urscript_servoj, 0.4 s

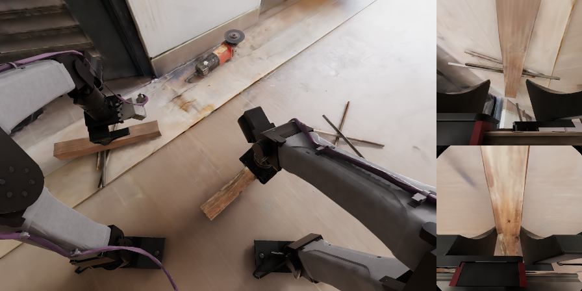R joints 25 87 49 -45 15 73, 236 -132 48, 22 -18 -96, -74 -67 -4, 50. L joints 12 107 81 -58 -5 80, 341 354 87, 6 11 -99, -92 -37 -10, 87. Camera 68 -15 578, 43 0 -90, 3 -100 1
servoj([0.4384, 1.5129, 0.8544, -0.7877, 0.2623, 1.2667]) # right
rq_move(109) # right
servoj([0.2106, 1.8730, 1.4055, -1.0164, -0.0928, 1.3957]) # left
rq_move(0) # left

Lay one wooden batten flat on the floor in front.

servoj([0.4253, 1.5775, 0.8155, -0.7231, 0.2415, 1.2461]) # right
rq_move(232) # right
servoj([0.2108, 1.9746, 1.4062, -1.0177, -0.0908, 1.3998]) # left
